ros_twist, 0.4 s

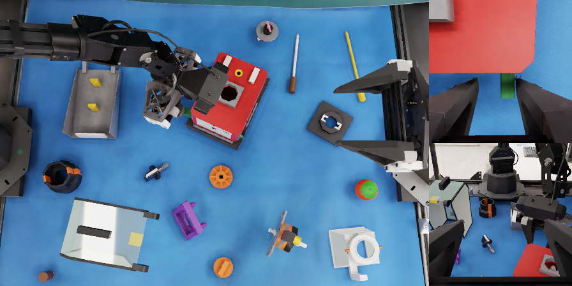R 2 -181 292, 1 100 -1, 100 -1 3, 68. L 96 57 55, -10 -24 -96, -92 39 0, 30. Camera -153 3 790, 22 -1 -97, 1 -100 1

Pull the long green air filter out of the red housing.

right_twist: {linear: {x: 0.000, y: 0.000, z: 0.000}, angular: {x: 0.00, y: 0.00, z: 0.00}}
right_gripper: {position: 0.068}
left_twist: {linear: {x: -0.001, y: -0.005, z: -0.021}, angular: {x: 0.00, y: 0.00, z: 0.00}}
left_gripper: {position: 0.030}
